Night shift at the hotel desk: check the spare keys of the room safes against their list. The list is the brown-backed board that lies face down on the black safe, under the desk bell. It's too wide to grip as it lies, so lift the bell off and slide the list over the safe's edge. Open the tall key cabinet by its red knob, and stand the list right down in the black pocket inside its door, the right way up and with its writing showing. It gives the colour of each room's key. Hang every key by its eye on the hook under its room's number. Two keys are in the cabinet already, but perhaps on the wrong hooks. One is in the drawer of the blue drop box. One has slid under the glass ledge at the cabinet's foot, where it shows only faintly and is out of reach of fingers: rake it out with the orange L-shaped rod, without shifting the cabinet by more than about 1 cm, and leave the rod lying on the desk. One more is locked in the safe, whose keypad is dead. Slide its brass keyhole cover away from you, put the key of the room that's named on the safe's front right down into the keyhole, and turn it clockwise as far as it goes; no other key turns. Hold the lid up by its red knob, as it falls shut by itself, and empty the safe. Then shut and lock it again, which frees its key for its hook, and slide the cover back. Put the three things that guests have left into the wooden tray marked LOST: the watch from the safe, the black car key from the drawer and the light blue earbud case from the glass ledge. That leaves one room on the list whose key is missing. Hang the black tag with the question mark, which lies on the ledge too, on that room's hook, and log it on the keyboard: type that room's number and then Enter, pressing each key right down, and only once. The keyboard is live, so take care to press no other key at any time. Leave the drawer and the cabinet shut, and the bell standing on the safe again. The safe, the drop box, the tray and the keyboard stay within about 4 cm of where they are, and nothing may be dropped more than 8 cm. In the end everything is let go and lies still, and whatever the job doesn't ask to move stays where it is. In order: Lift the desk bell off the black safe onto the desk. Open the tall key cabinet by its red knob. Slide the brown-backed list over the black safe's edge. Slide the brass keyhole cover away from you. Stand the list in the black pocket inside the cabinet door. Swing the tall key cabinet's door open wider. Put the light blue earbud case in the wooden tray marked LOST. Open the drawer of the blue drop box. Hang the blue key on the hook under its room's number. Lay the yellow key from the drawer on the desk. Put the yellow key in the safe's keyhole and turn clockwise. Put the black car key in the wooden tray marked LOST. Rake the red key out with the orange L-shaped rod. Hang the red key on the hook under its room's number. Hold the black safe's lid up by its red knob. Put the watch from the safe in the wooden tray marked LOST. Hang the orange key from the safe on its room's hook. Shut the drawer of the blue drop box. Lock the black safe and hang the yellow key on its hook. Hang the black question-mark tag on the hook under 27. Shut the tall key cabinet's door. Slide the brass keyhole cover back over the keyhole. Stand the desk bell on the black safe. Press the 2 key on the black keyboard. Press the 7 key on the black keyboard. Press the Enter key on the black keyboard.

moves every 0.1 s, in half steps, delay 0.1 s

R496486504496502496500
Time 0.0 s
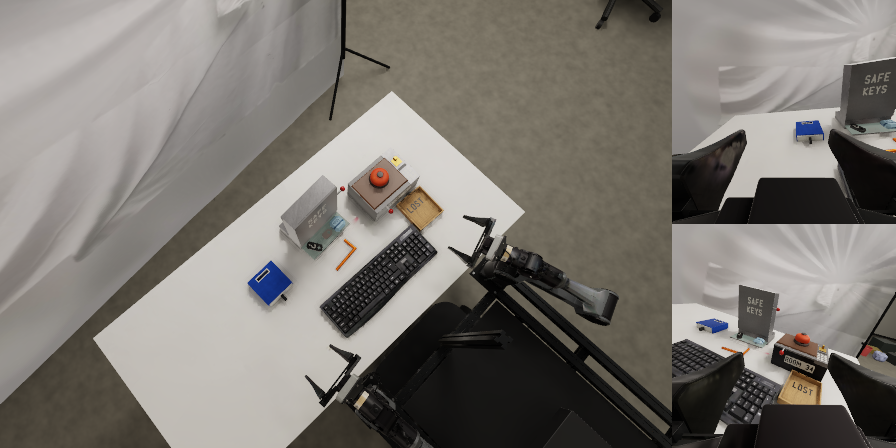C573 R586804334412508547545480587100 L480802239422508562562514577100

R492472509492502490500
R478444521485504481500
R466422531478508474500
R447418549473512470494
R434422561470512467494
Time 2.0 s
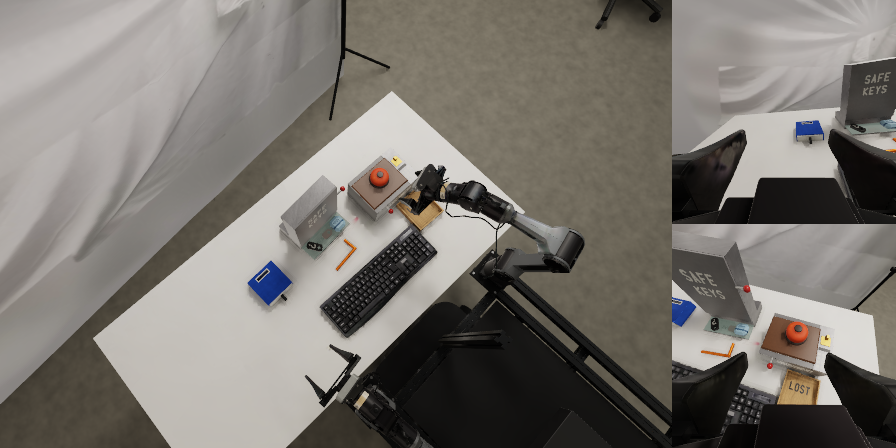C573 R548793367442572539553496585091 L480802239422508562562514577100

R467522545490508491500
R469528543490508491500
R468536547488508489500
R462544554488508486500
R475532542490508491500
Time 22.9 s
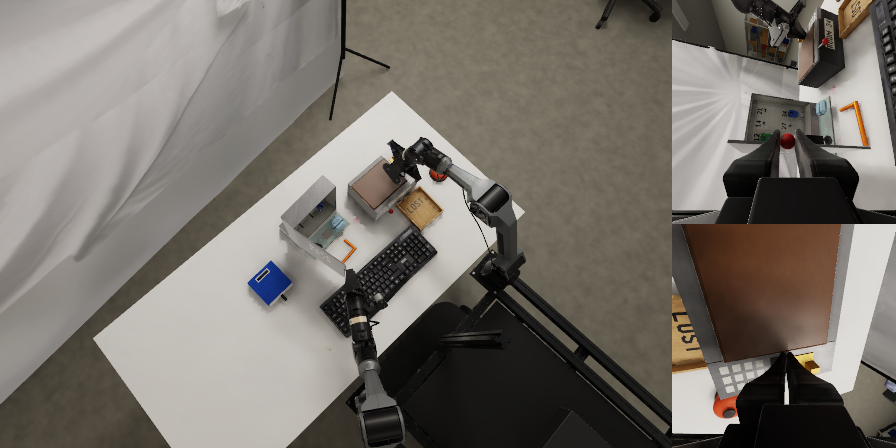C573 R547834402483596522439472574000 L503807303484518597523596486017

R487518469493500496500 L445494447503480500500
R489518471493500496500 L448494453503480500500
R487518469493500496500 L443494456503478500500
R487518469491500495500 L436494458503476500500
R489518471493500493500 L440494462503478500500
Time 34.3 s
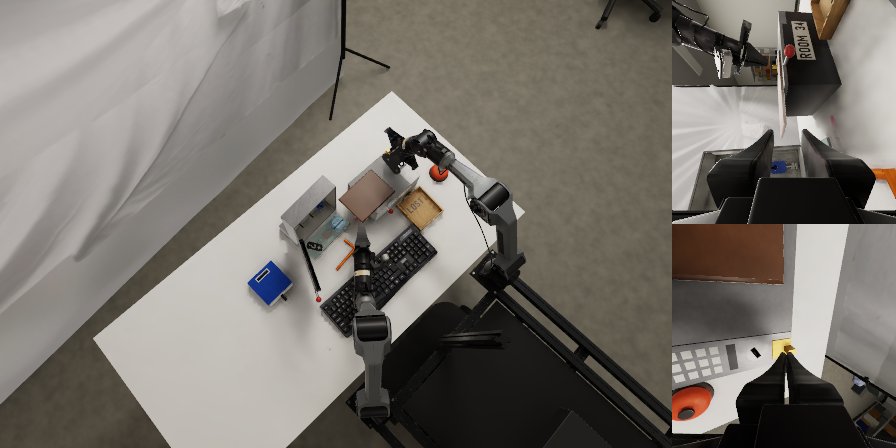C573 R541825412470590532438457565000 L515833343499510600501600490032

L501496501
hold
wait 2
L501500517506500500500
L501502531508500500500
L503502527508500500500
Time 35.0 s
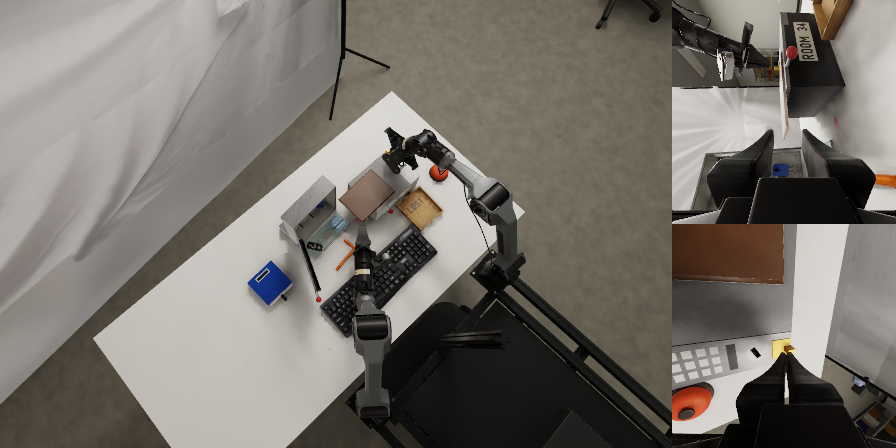C573 R541825412470590532438457565000 L515833345499507600500600493032

L501502525506500500494
L501500525506500500494
L503500527506500500500
L501502523
L501504517503500500500
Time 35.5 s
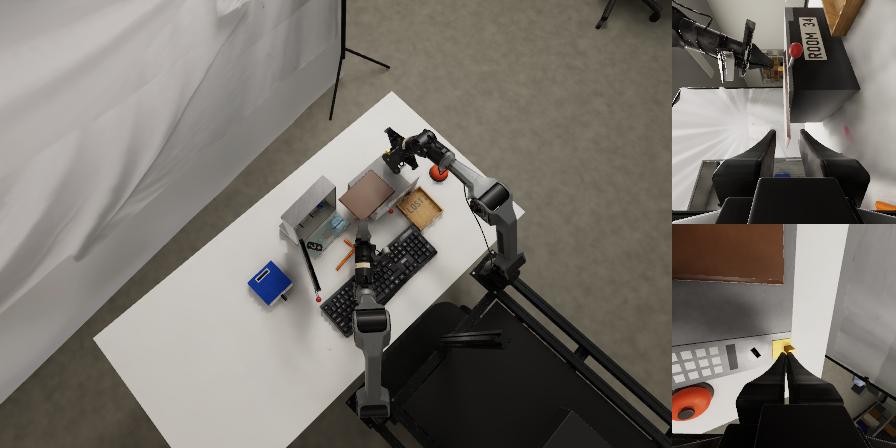C573 R541825412470590532438457565000 L516833351500502600500600498027

L499502516503500500495
L499504516503500500495
L499502516
L501502511
L499502507
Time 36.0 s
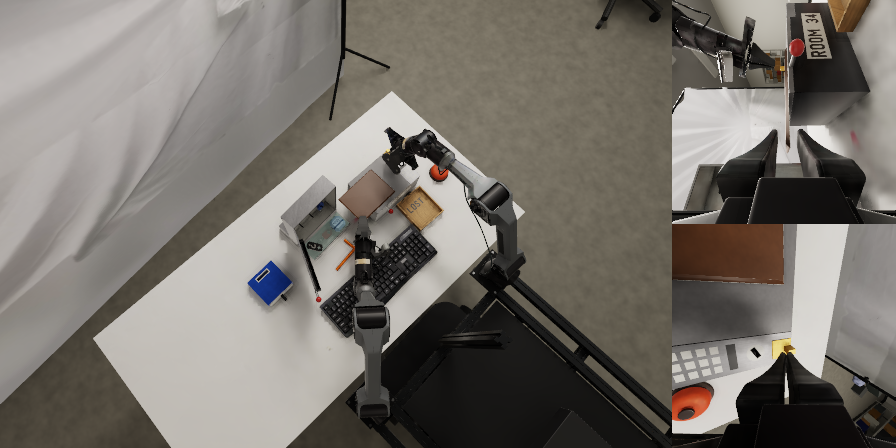C573 R541825412470590532438457565000 L516833354500500600499600500023

L499504504
L500504503
L500504503
L500506503
L500506503499500499477
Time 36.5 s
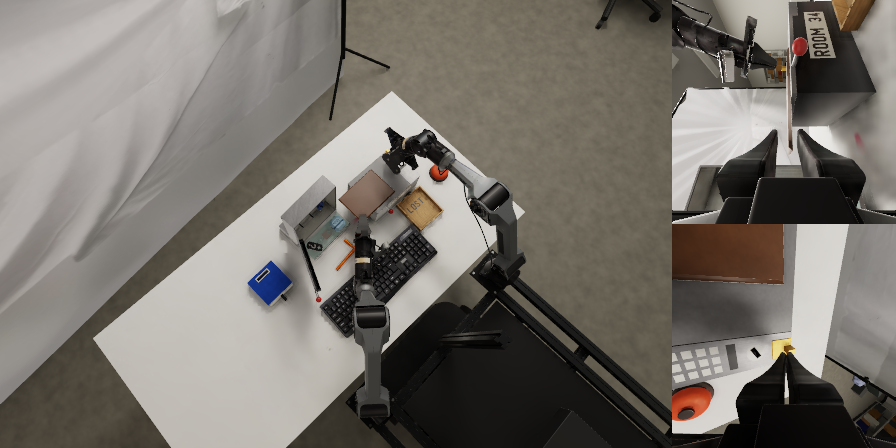C573 R541825412470590532438457565000 L516832355500499600499600501023

L499508501499500499477
L500506500499500499491
hold
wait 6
L500482497
L500464497
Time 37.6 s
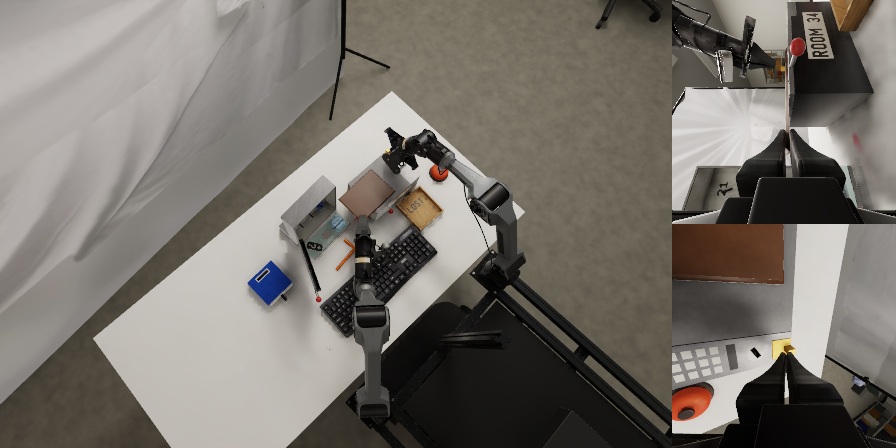C573 R541825412470590532438457565000 L516833355500499600500600501004

L511448470491500495497
L523434439485500489497
L524428430482498478497
L517430434482496470497
L498438452481492461497
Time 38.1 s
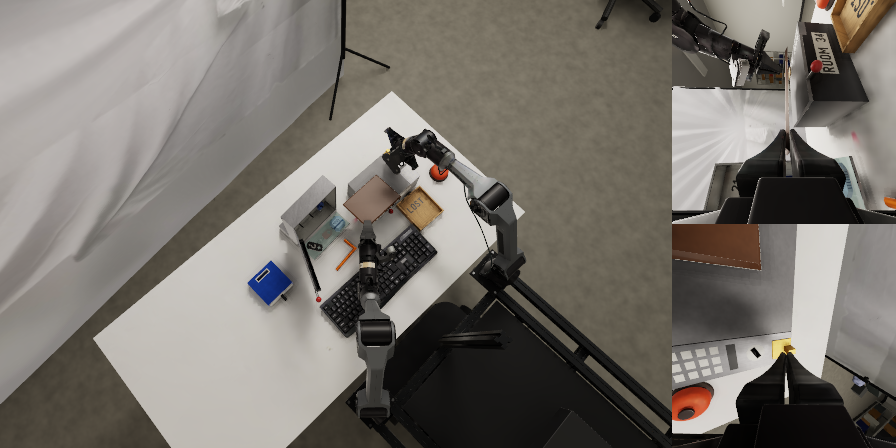C573 R541825412470590532438457565000 L520823347501509600506599491004

L486444465482490454497
L479448470482488451497
L473450467482486451497
L469452463484484453497
L467454462484482453497
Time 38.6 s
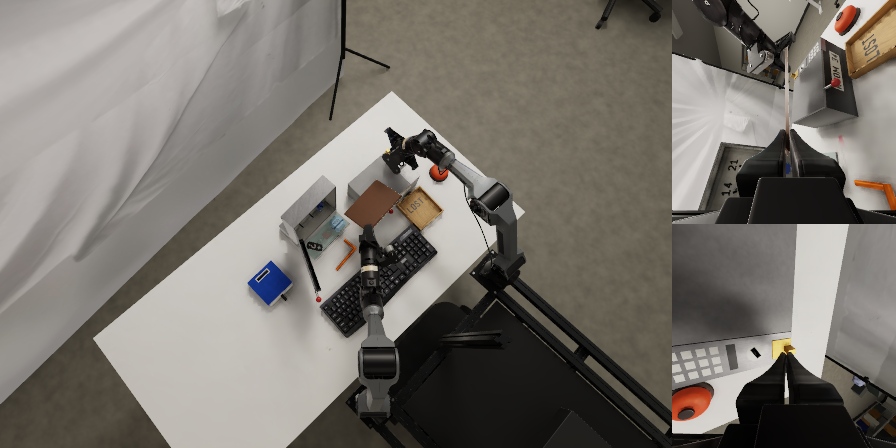C573 R541825412470590532438457565000 L518812340500523597536591479004

L464454459485480454497
L463456458485480454497
L458454457487476455497
L457452455487476458497
L454450455488474460497
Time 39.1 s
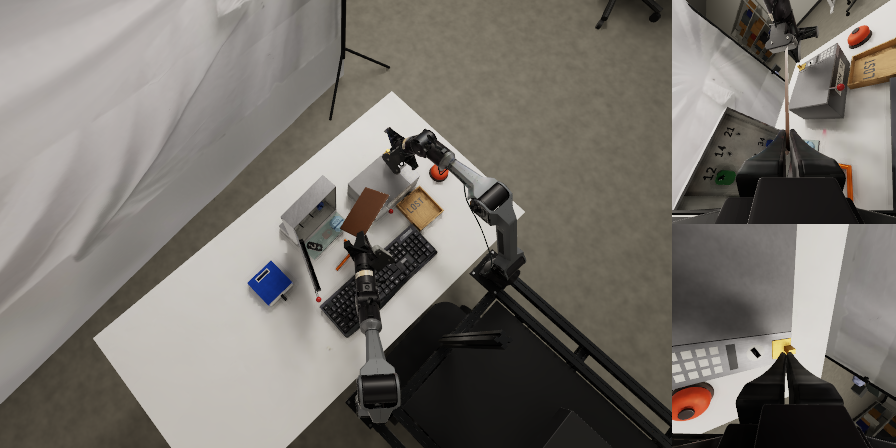C573 R541825412470590532438457565000 L512805332495536593566572476004

L451448456490470458497
L451448453492468461497
L450450451492466461497
L448450447494464462497
L448450447494462462497
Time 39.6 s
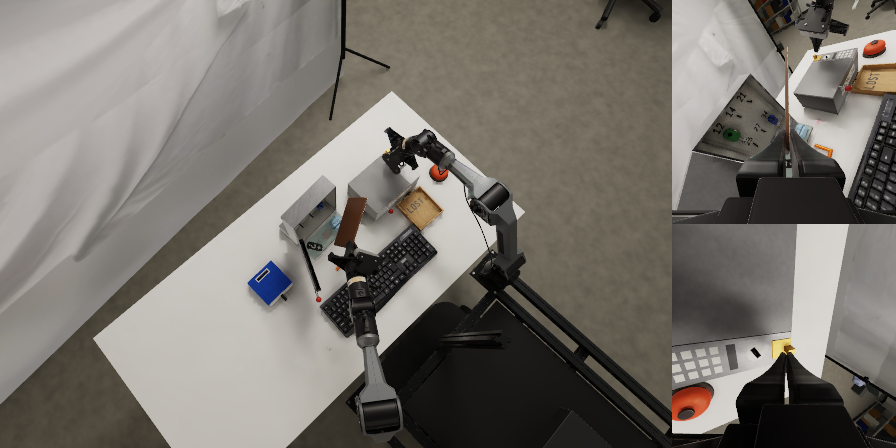C573 R541825412470590532438457565000 L503797322487548587586548486004

L448452444496462466497
L448452442496462466497
L449452437498462466497
L452454437498462466497
L457456437500462467497
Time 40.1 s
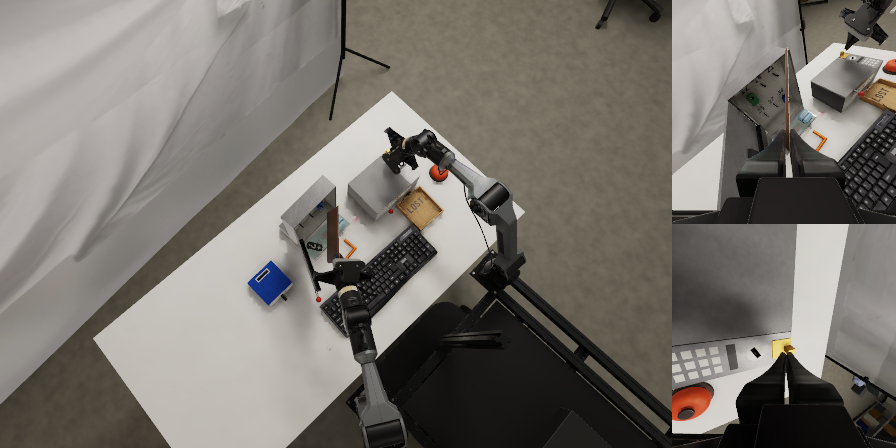C573 R541825412470590532438457565000 L492790310477557579596527509004

L463460442501464472497
L472466453502470477497
L473478462501478484497
L473488467502482489497
L476492473504486493497
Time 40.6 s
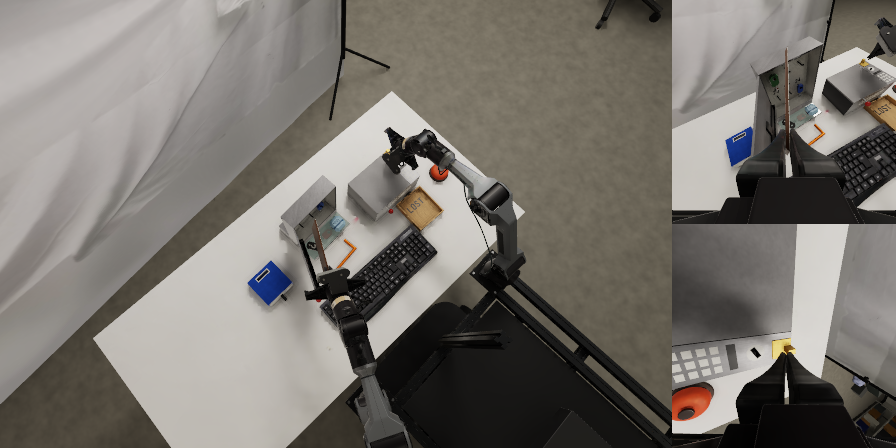C573 R541825412470590532438457565000 L486785300471563572595511529004

L482494478504488493497
L487502485504494496497
L488508489
L491510492
L490508496
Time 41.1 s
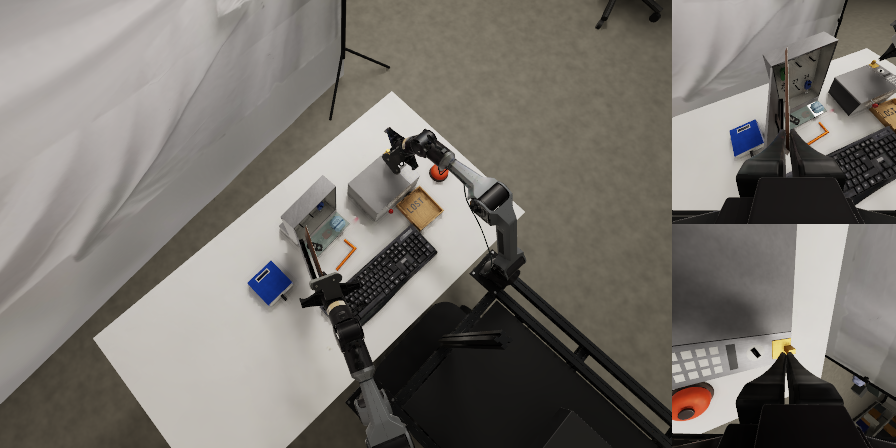C573 R541825412470590532438457565000 L483787296469565569593507535004

L489502498
L492496500506500503497
L494492500506500503497
L496490502506500503497
L496490502506500503497
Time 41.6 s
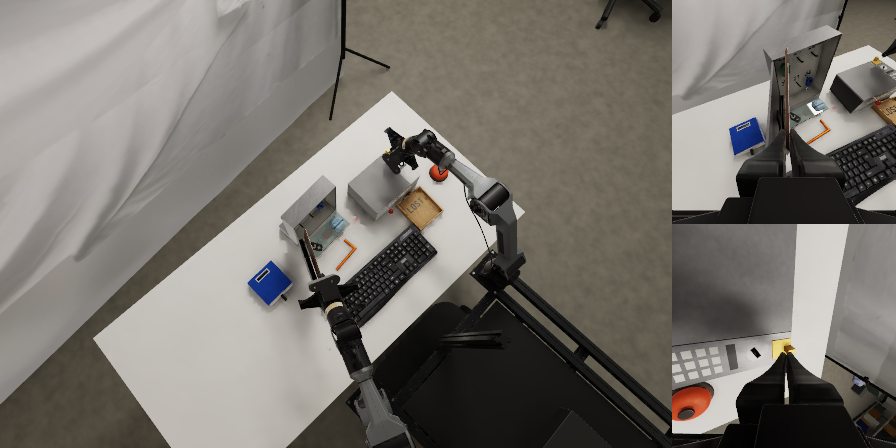C573 R541825412470590532438457565000 L482789296469565569594507535004

L496490502506500503497
L496490502506500503497
L497492500
L500494500
hold
hold
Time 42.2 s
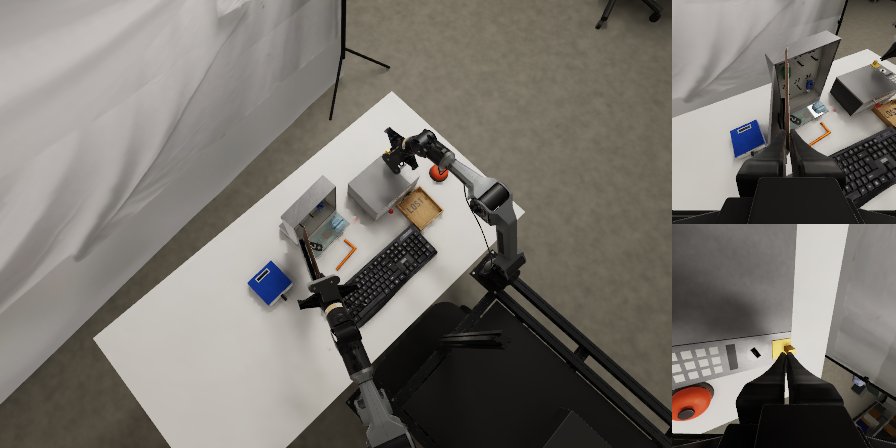C573 R541825412470590532438457565000 L481788296469563571593507535004

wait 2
L494504495
L488510492501500501497
L485514489503500503497
L487514491
L491512495
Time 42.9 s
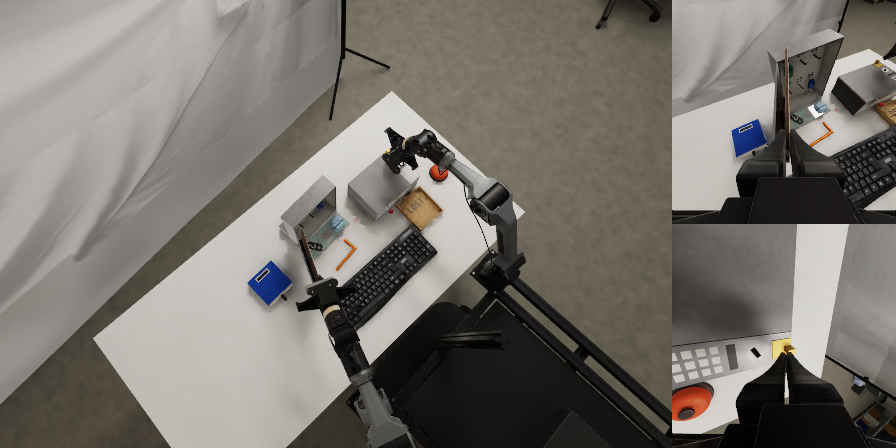C573 R541825412470590532438457565000 L480789295468563571593507535004

L494512497
L496514499
L496518499
L498518496
L500518494
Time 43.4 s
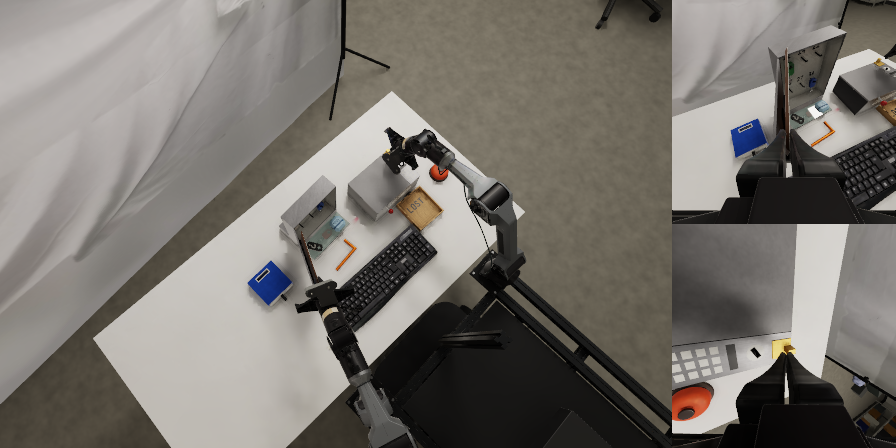C573 R541825412470590532438457565000 L479792294468562572593507535004

L502514489500498500497
L505514483
L506508484499496501497
L505504486
L504506487
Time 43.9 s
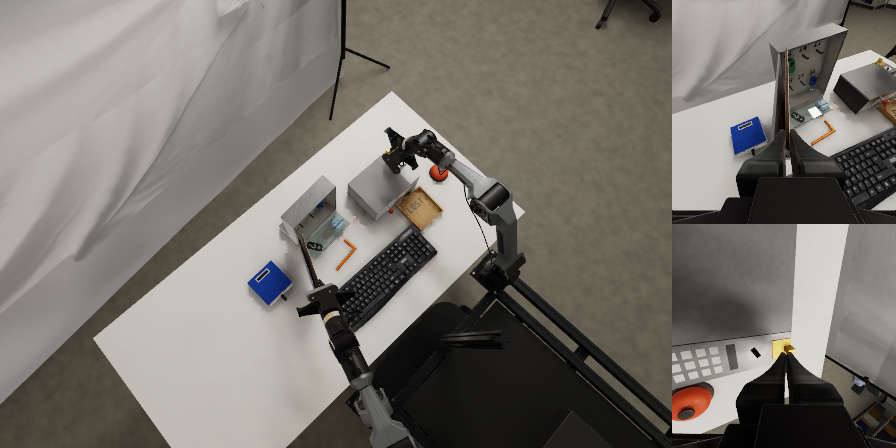C573 R541825412470590532438457565000 L480794292467560573593507536004

L504506487
L504508487
L502508489
L500512492491500498497
L500514494487500496497
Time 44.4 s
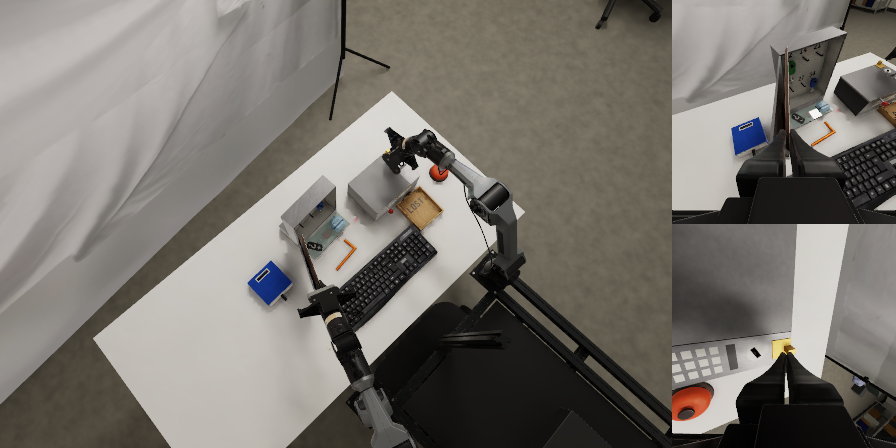C573 R541825412470590532438457565000 L480793292466559573593507537004

L500516497486500495497
L499518499481500494497
L499520501481498494497
L499522501481498494497
L497524500481498494497
